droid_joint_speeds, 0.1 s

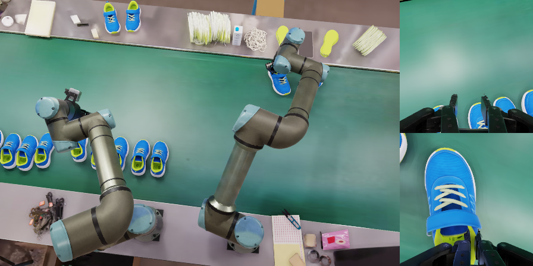R joints 72 -38 57 -105 -84 -38, 797 -295 25, -5 13 -99, -36 92 14, 7. L joints 118 -95 115 -125 -103 -138, 399 509 229, 33 -9 -94, -26 -97 0, 35. Camera -132 -39 1714, 32 4 -95, 12 -99 0

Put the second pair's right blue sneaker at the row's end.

[0.00, -0.07, -0.06, 0.10, 0.00, 0.00, 1.00, 0.00, 0.00, 0.00, 0.00, 0.00, 0.00, 0.59]
